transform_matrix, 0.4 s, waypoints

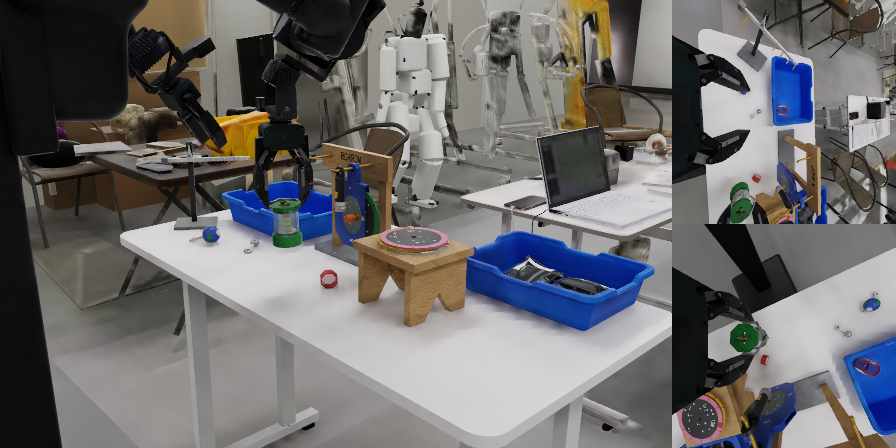R 346 -26 184, 1 0 -100, 91 -40 1, 65. L 361 247 267, 55 -5 -84, -7 -100 1, 75. Camera -436 -1059 540, 64 71 -30, 75 -67 -1
right matrix: 0.404 0.915 0.012 0.346 0.915 -0.404 -0.004 -0.026 0.001 0.013 -1.000 0.184; gripper: 0.065
left matrix: 0.833 -0.074 0.548 0.361 -0.058 -0.997 -0.046 0.247 0.550 0.006 -0.835 0.267; gripper: 0.075

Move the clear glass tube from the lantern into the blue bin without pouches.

right matrix: 0.693 0.721 -0.001 0.341 0.721 -0.693 -0.004 -0.014 -0.004 0.002 -1.000 0.152; gripper: 0.024
left matrix: 0.835 -0.072 0.546 0.361 -0.058 -0.997 -0.043 0.247 0.547 0.004 -0.837 0.267; gripper: 0.074
